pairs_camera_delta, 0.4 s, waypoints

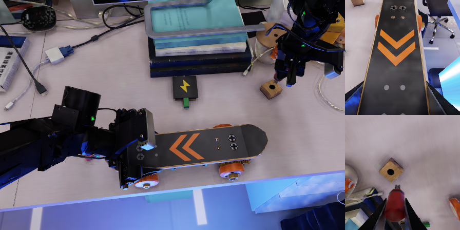R 253 -101 626, 0 44 90, -28 86 -43, 22. L -40 78 571, 81 21 55, 12 86 -50, 80. Camera 605, 0 -49 -87

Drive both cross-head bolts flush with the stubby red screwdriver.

R: position x=+7 y=-2 z=+26 rotation rx=-1.8 ry=-1.6 rz=-2.2 grip=-22 | L: position x=+0 y=+0 z=+0 grip=-41
